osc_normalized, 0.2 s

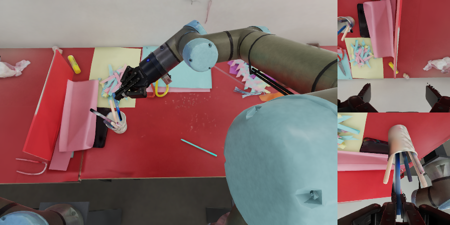R 387 128 177, -44 80 -42, -90 -41 15, 8. L 372 380 406, 45 1 -89, 1 100 1, 87. Camera 70 -22 754, 41 -1 -91, -2 -100 1

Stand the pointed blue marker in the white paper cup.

[0.000, 0.003, -0.058, 0.000, 0.000, 0.000, 0.99, 0.000, 0.000, 0.000, 0.000, 0.000, 0.000, -0.99]
